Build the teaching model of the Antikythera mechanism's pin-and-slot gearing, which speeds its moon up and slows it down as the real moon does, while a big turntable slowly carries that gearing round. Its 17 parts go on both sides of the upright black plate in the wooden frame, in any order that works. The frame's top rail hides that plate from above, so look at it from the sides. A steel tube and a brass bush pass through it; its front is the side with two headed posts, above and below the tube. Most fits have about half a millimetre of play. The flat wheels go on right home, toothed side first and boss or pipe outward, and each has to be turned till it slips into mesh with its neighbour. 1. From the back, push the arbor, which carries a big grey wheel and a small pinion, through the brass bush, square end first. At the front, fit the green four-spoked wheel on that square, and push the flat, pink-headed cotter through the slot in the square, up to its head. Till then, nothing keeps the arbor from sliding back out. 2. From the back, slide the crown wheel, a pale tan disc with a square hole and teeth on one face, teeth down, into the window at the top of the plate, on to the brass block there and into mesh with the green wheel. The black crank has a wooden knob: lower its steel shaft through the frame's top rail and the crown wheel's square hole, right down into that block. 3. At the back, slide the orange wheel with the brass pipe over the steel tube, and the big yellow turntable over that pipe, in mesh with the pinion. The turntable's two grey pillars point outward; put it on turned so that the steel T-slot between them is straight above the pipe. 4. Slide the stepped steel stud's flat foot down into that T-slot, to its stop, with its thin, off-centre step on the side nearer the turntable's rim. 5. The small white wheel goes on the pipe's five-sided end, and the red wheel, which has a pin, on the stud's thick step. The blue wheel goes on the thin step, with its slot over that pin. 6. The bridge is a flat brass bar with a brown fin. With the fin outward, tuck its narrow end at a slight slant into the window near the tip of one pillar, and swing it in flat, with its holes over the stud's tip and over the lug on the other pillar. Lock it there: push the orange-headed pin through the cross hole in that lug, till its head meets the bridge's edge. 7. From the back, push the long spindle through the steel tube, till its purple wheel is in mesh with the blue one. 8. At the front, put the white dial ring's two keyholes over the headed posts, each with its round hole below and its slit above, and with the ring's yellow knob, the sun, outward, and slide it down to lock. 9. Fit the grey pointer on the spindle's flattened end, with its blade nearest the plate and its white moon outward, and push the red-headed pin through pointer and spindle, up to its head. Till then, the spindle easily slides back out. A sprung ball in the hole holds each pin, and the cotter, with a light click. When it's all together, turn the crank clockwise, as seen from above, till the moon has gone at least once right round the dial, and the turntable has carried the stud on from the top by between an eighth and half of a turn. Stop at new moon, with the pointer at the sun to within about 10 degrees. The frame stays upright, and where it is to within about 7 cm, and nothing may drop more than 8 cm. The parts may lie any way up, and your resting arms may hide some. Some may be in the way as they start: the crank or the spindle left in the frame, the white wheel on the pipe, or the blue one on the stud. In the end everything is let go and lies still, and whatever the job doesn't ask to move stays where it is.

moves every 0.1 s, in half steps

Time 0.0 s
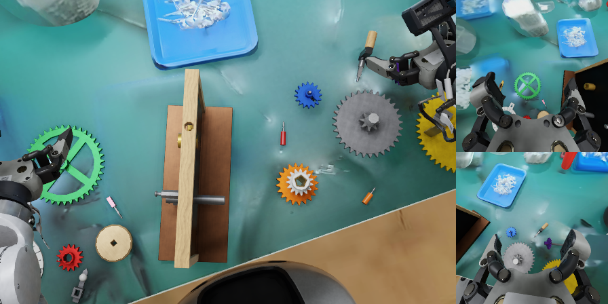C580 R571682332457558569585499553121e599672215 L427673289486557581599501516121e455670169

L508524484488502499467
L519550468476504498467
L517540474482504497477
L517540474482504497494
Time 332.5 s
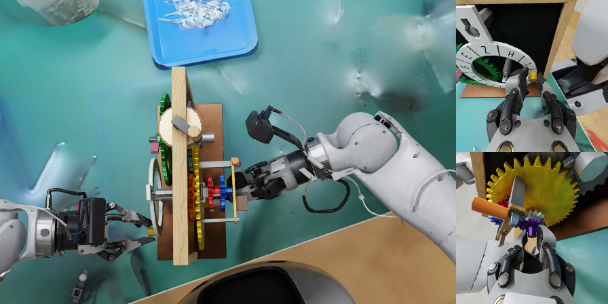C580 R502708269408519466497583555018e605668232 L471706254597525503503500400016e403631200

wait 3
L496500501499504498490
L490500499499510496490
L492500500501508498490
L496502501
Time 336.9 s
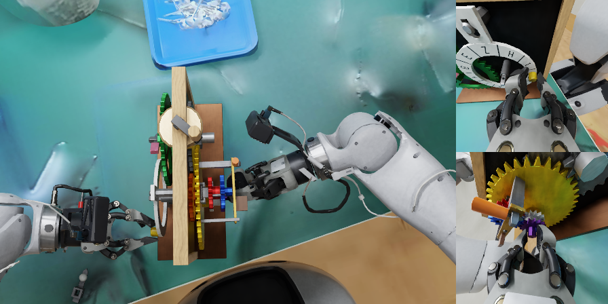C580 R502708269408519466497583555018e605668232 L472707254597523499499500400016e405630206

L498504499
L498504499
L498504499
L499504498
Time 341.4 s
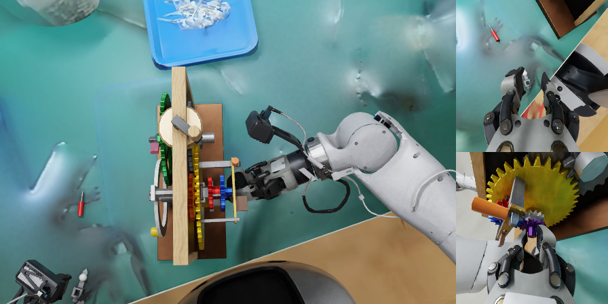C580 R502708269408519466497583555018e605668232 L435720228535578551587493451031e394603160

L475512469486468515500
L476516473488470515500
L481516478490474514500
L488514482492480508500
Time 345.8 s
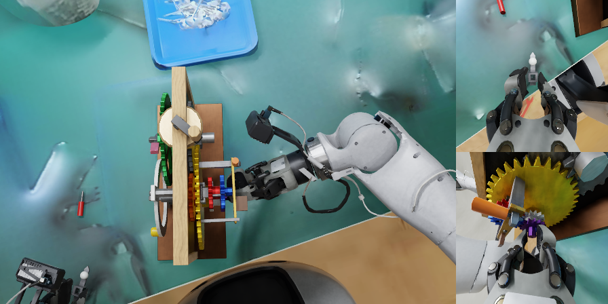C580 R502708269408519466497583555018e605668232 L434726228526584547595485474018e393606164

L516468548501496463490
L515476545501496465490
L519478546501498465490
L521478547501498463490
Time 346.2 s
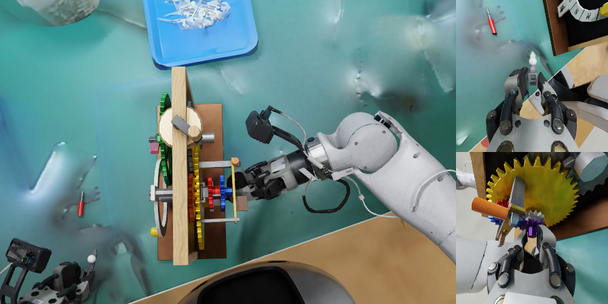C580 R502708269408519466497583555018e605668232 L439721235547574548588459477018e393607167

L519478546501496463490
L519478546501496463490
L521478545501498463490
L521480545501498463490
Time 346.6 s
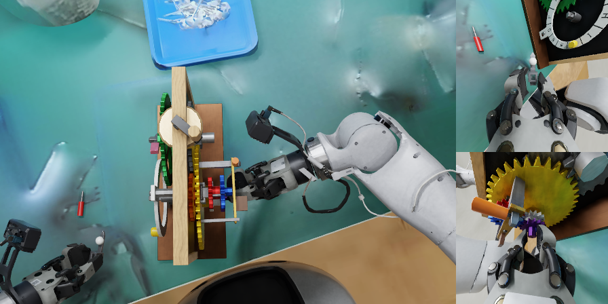C580 R502708269408519466497583555018e605668232 L445716244565558549573436478018e393612173

L522482543499496463490
L522482541499496465490e509542529
L523482539499498465490e513544530
L522480541499498463490
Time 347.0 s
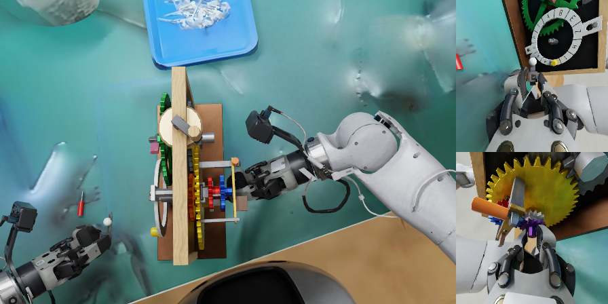C580 R502708269408519466497583555018e605668232 L450712252577538550553418481018e395620179

L522484541499498463490
L524484542499498463490
L526486536499498463490
L522478541500494461490
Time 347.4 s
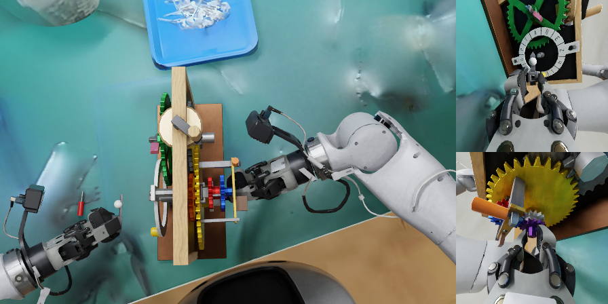C580 R502708269408519466497583555018e605668232 L455708259585518550531407482018e401633181

L520476542501492457490e570608471
L522482543500492459490e569592495
L521490537500492467490
L519492530500496475490
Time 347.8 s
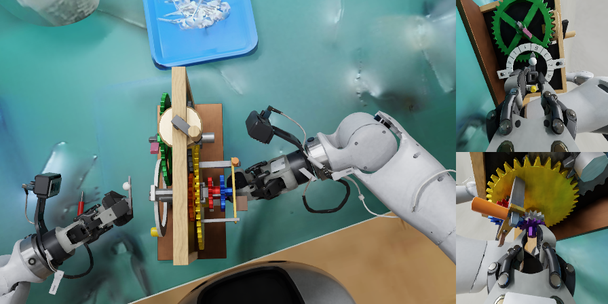C580 R502708269408519466497583555018e605668232 L460705266585496553506402483018e412649180

L510496515501498488490
L508504510
L509508504501500498490e527524493
L514510504e531528494
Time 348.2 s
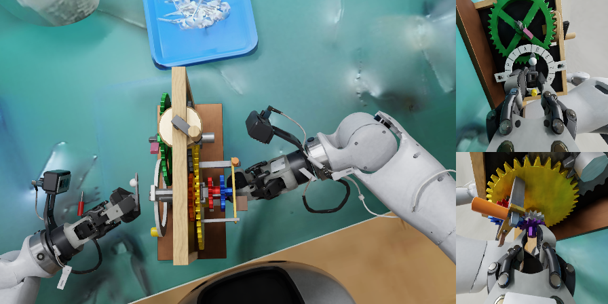C580 R502708269408519466497583555018e605668232 L463706267585493552502402483018e417653181

L509508506
L507508504
L510508503501498498490
L510508503e526518496
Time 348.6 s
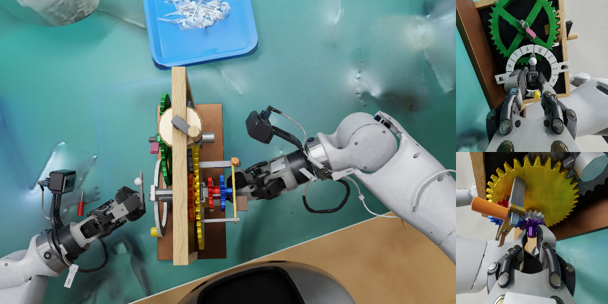C580 R502708269408519466497583555018e605668232 L465708268585492553502401483018e420656181

L506504502e522516495
L499500504
hold
hold
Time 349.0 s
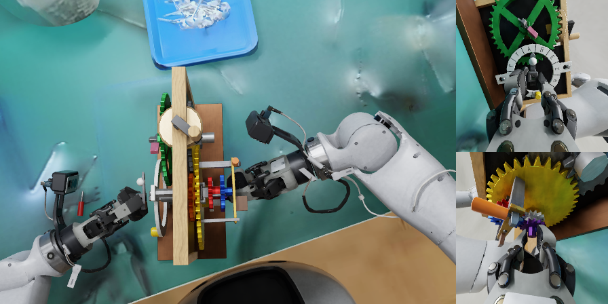C580 R502708269408519466497583555018e605668232 L465708268584492553501401483018e422658181

hold
hold
L499498502501504502490
L498498501501508504490
hold
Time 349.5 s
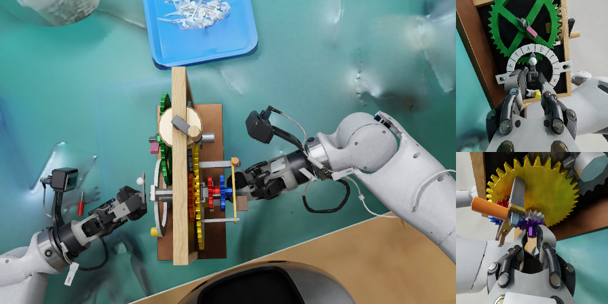C580 R502708269408519466497583555018e605668232 L465708268586493551502402482018e422657182

hold
L507502498
L513502499
L511500499e513510489
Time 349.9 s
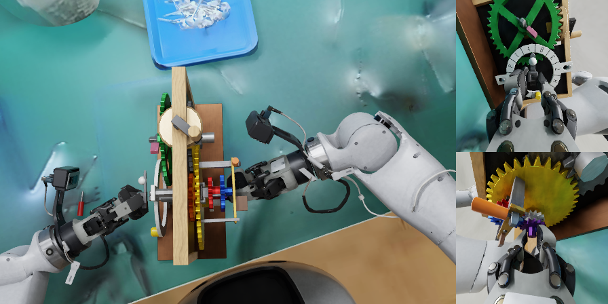C580 R502708269408519466497583555018e605668232 L466708268586493550503402482018e422657182

L509500498e516512488
L508498502
L510498501
L511500499
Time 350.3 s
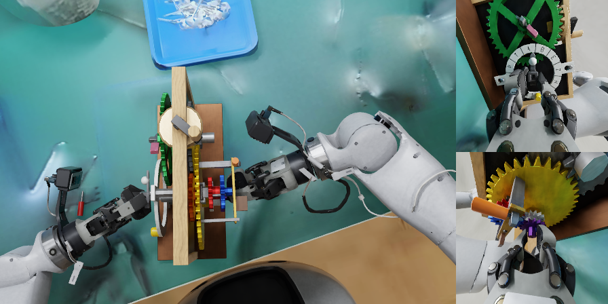C580 R502708269408519466497583555018e605668232 L467708268586493551503402482018e424659180

L511500499
L511500499
L511500499
L511500499
L511500499
L511500499
L511500499
L511500499
L511500499
L511500499
L511500499
L511500499
L511500499
L503500497
L497500497
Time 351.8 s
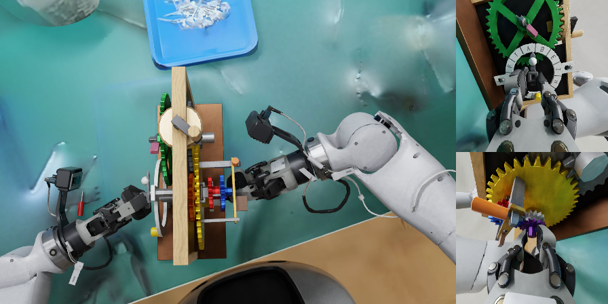C580 R502708269408519466497584555018e605668232 L467708268586493551502402482018e424659180

L494500498
L498500501
hold
L502500501496500499490e509506490
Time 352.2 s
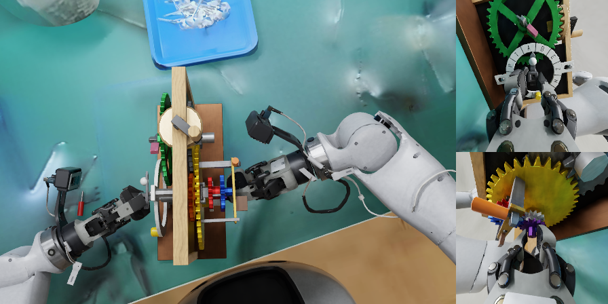C580 R502708269408519466497584555018e605668232 L466708268586494550502401483018e424659180

L502500499492500500490e508506486
L502498501490498499490
L502498499490498499490
L501500496498500499490
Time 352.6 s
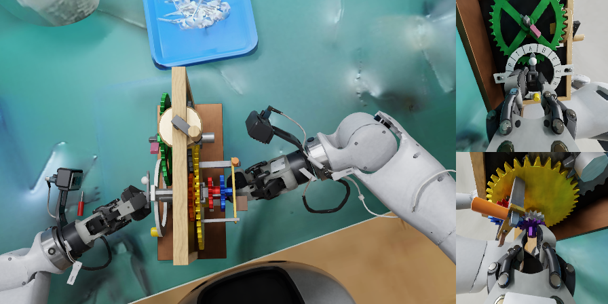C580 R502708269408519466497584555018e605668232 L467708268586496551502401489018e425659178

L501498498504502501490
L499500502510500501490
L501498504515500500490
L501502504515500500490
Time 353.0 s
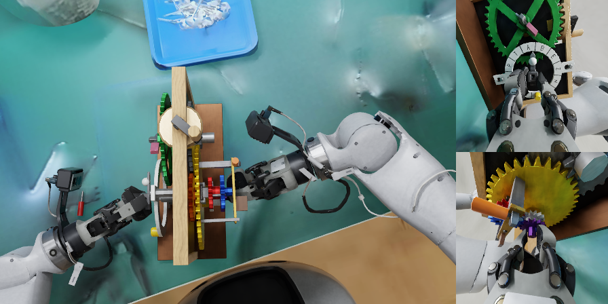C580 R502708269408519466497584555018e605668232 L467708268586492550502402482018e426660180

L499502504514498502490
L499502502508498500490
L501502498504500499490
L501500498500500500490
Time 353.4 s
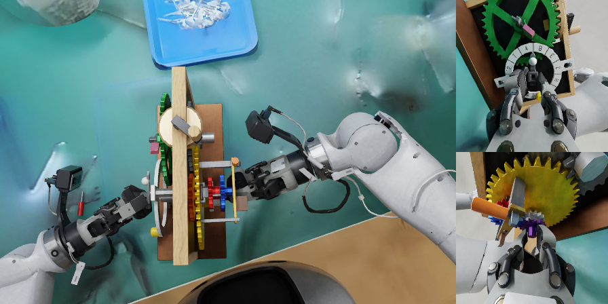C580 R502708269408519466497584555018e605668232 L467708268586489550502403476018e427661181

L501500498494500500490
L501500496490500499490
L501500496487500501490
L502500499489500501490
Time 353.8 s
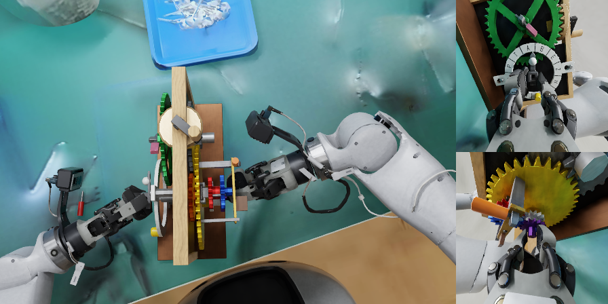C580 R502708269408519466497584555018e605668232 L467708268586493551502401483018e426660179

L500502500492500500490e504504491
L502502501500500500490e511508499
L502500501506500500490
L504500499
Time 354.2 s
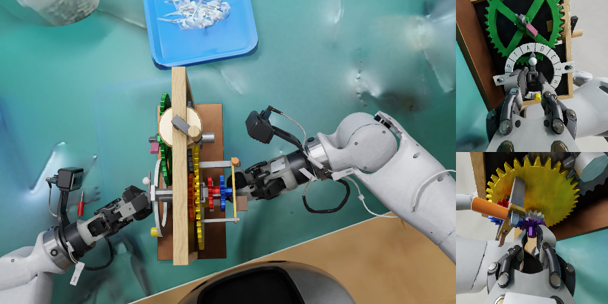C580 R502708269408519466497584555018e605668232 L467708268586493551502402483018e427661179

L506502500
L506502500
L504502499
L504502501
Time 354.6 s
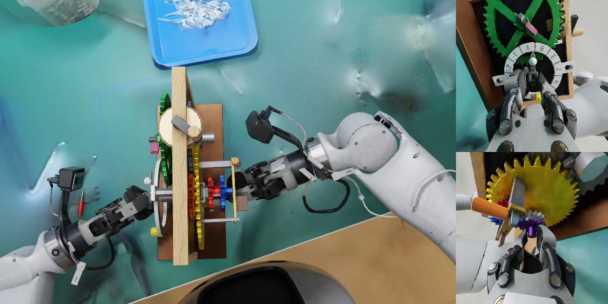C580 R502708269408519466497584555018e605668232 L468708268586493551502402482018e427661179

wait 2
L506502500
L512502501
L510502501
L510502501
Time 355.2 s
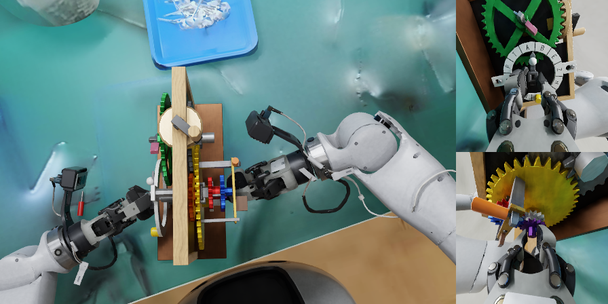C580 R502708269408519466497584555018e605668232 L469708268586493551502402482018e428661179

L512502501
L514502502
L512502501
L512502501
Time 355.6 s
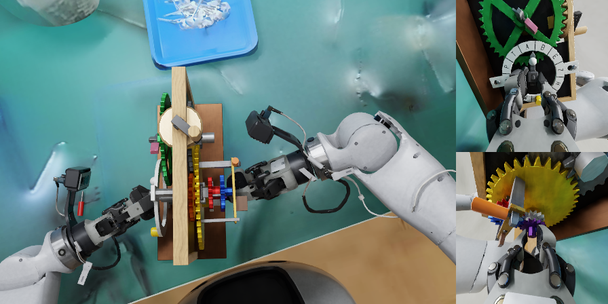C580 R502708269408519466497584555018e605668232 L471708268586493550502402482018e428661178

L512502501
L510502501
L506502502e512506495
Le510506494
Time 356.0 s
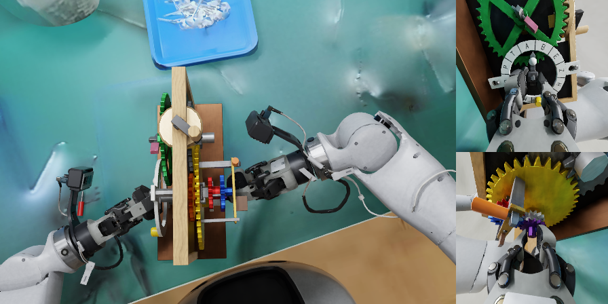C580 R502708269408519466497584555018e605668232 L472708268586493550502402482018e429662178

hold
hold
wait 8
L502502501498500499514
L502502501500500500510
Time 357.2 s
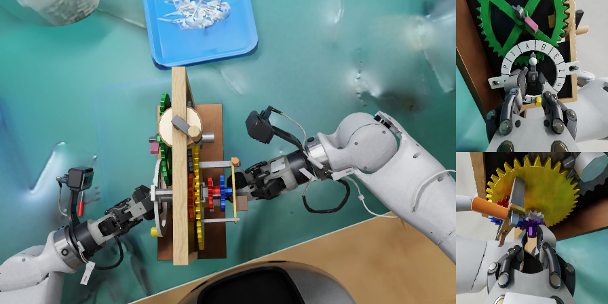C580 R502708269408519466497584555018e605668232 L472708268586493551502402482023e429662178

L502500501500500500508
hold
L475500493
L448502486
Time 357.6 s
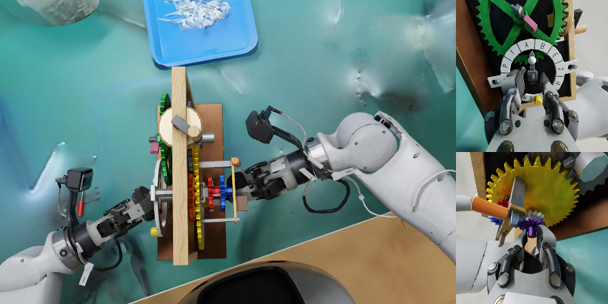C580 R502708269408519466497584555018e605668232 L470708267586492550501402482027e428661177

L429512486498498516500
L429516488496498532500
L443512489496500538500
L457512489496500540500
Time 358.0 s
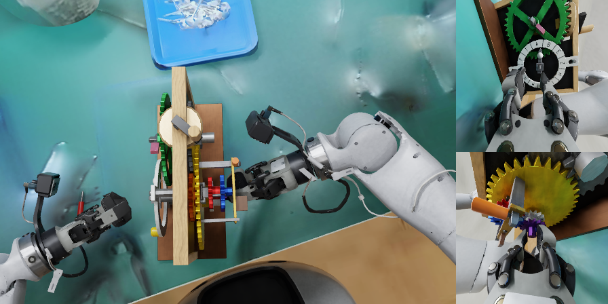C580 R502708269408519466497584555018e605668232 L458711265585512551523404485027e421657173

L469512492496500538500
L469512492496502538500e481480462
L470510494496502538500e484480467
L470508496496500538500
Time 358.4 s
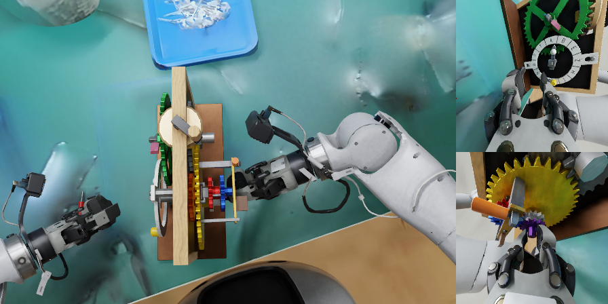C580 R502708269408519466497584555018e605668232 L451714264579537549548413489027e417652167

L470508494496500540500
L470510494496500540500
L470510494496502538500
L473510493496502538500
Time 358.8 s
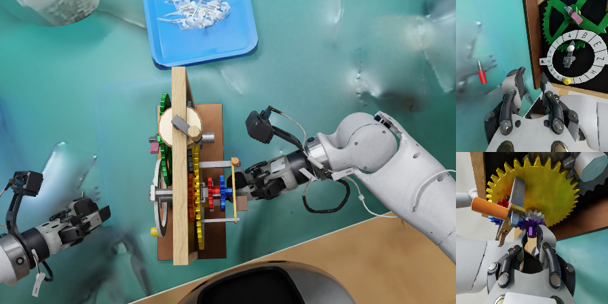C580 R502708269408519466497584555018e605668232 L445717263565560547571430492027e412647162

L472510495496502540500
L472508495496502538500
L472508495496502538500
L473512493496502540500
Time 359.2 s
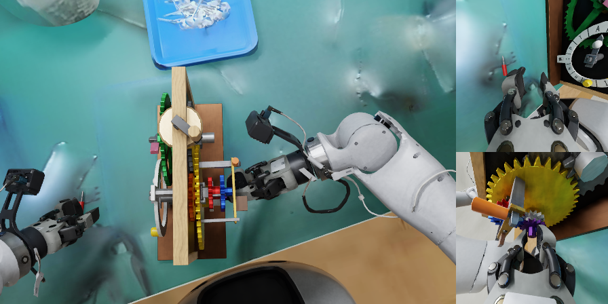C580 R502708269408519466497584555018e605668232 L438720262545578545588453494027e409643161

L477510494496502538500e497494495
L477510494494502538500e501500498
L477510494494502538500
L478510496497502536500
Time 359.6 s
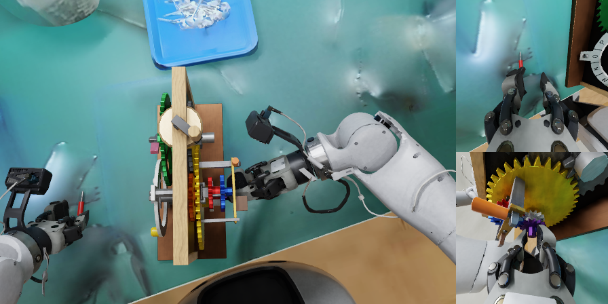C580 R502708269408519466497584555018e605668232 L432722261521589541598479495027e409642161

L478514496496502538500
L476516496495502536500
L492508500497504520500
L501510502500502508500
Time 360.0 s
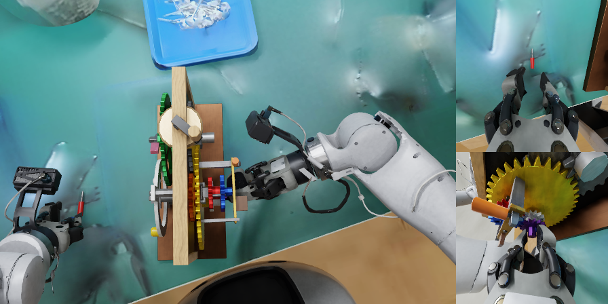C580 R502708269408519466497584555018e605668232 L428725261503592539600499494027e409643163

L501516504
L501518502
L499516504
L501514504
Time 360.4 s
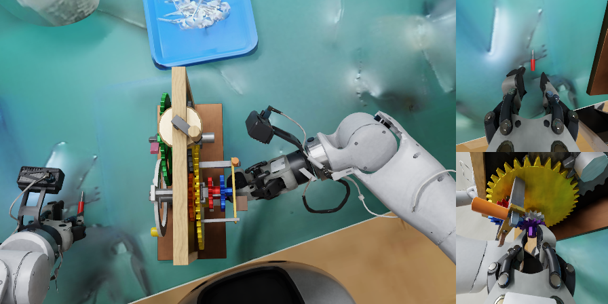C580 R502708269408519466497584555018e605668232 L428728261502592539600500495027e410645164

L501514502499500502500
L501514502
L501510502
hold
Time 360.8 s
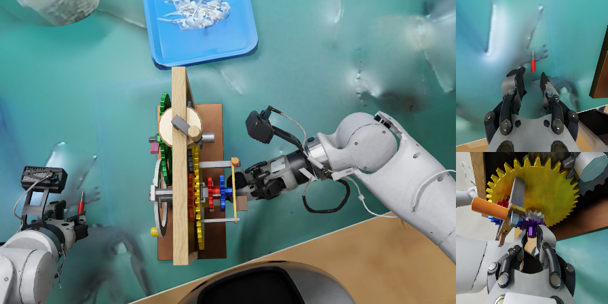C580 R502708269408519466497584555018e605668232 L428730262502592538600500495027e411646165

hold
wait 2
L501512502500500500494
L501522504500500500494
L501526504
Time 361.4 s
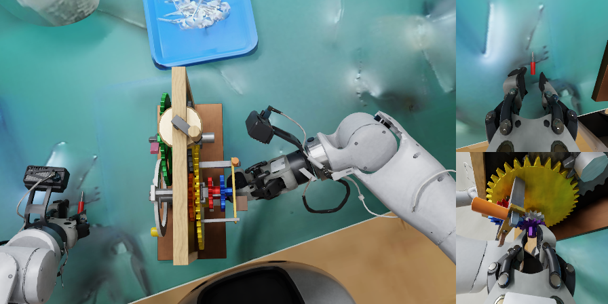C580 R502708269408519466497584555018e605668232 L428733262502592539600501494022e412647165

L499514502
L501512502
L501512502500498500500
L501514502
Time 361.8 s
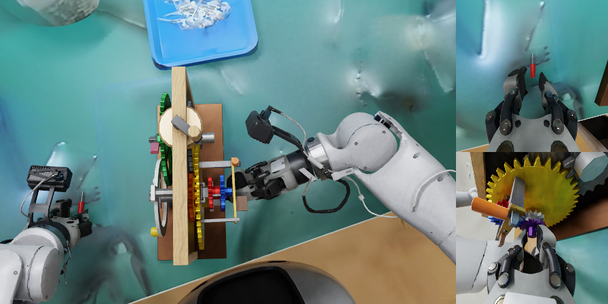C580 R502708269408519466497584555018e605668232 L429735263501592538600500495022e413649166

L499514504
L499512502
L499510502
L501506502
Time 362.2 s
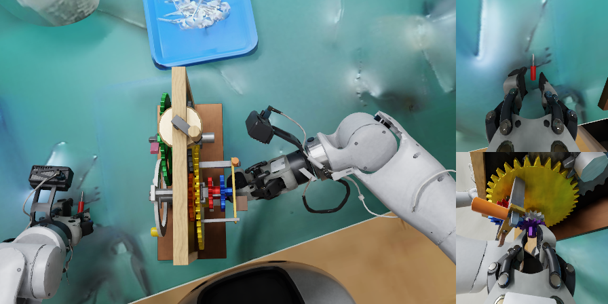C580 R502708269408519466497584555018e605668232 L428738263501592538600500495022e414650167

L500504500
L500502500
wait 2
L502498499
L502498499
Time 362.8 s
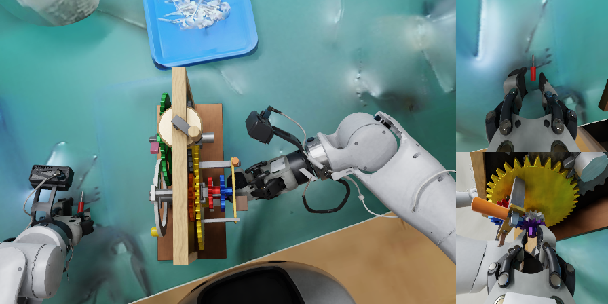C580 R502708269408519466497584555018e605668232 L429738263501592539600500495022e414650167

L502498499500498500478
L499500496500498500478
L501500498500500500489
L499500498500500500492
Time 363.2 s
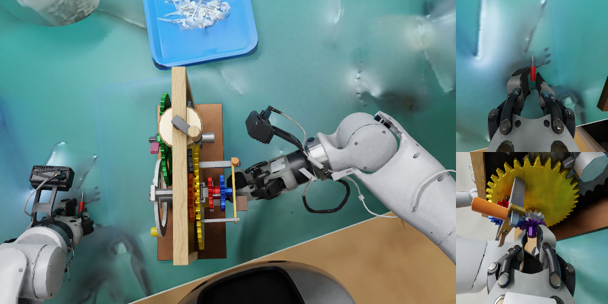C580 R502708269408519466497584555018e605668232 L429738263501592539600500496009e414649167

L499500498500500500492
L499500498500500500492
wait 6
L500474500
L500448500
L509436506492490490492
L520442503483482479492
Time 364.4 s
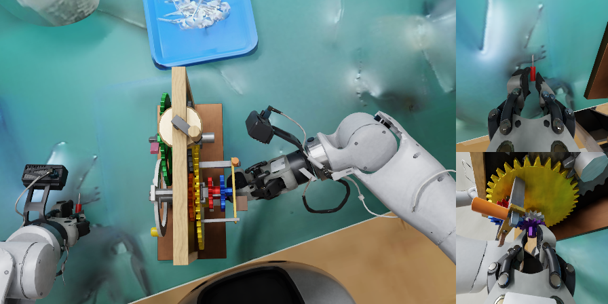C580 R502708269408519466497584555018e605668232 L430729262504594533600495501009e412648167

L522450510481480476492
L526460513484480475492
L526468511482478475492
L523472508482478475492
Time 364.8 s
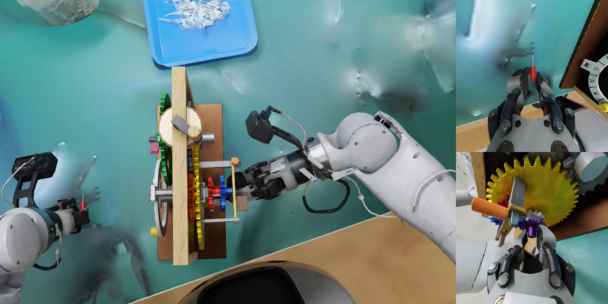C580 R502708269408519466497584555018e605668232 L435722262518596521596479518009e413649172

L524472510482478475492
L525474509479478476492
L526472511480478474492
L524472510482478475492e488488530
